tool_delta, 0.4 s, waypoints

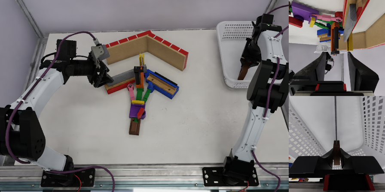R 425 857 644, 14 94 31, 92 0 -40, 22. L -163 757 533, 80 50 34, -39 0 92, 52. Camera 929, -3 87 50, 100 3 0

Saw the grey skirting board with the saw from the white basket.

R493500517500499500478 L500500500500500500501
